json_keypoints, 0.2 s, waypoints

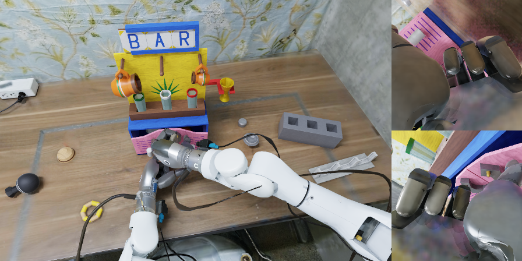R 564 13 129, 96 -10 -25, -11 -99 0, 87, tips -67 -111 235, -68 -219 235, -22 -139 139, -2 -145 133, 13 -153 127. L 507 -7 57, 32 -88 -35, 86 42 -28, 92, tips -65 120 217, -69 230 217, -21 150 135, -3 156 125, 14 163 110. Camera 108 26 793, 57 -12 -82, -20 -98 0
{"right": {"points": [448.5, 25.1, 159.1, 569.9, 65.7, 129.4, 558.3, -40.5, 129.1], "thumb": [-66.9, -111.3, 234.9], "index": [-68.1, -218.6, 235.0], "middle": [-21.6, -139.5, 139.5], "ring": [-1.9, -144.7, 133.5], "little": [12.7, -153.3, 126.5]}, "left": {"points": [469.5, 98.7, 99.0, 555.6, 16.7, 40.9, 459.3, -30.6, 72.6], "thumb": [-64.6, 119.8, 217.0], "index": [-68.7, 230.2, 216.7], "middle": [-20.6, 150.5, 135.3], "ring": [-2.9, 156.5, 125.4], "little": [14.2, 163.4, 110.0]}}

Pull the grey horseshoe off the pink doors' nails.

{"right": {"points": [448.1, 25.1, 160.1, 566.0, 36.3, 129.7, 561.0, -10.4, 129.5], "thumb": [-62.9, -121.1, 236.6], "index": [-63.8, -208.8, 237.2]}, "left": {"points": [469.7, 100.0, 97.4, 556.3, 17.5, 39.5, 457.5, -29.8, 71.9], "thumb": [-64.5, 120.3, 217.1], "index": [-68.4, 229.5, 216.9], "ring": [-2.9, 156.4, 125.6]}}
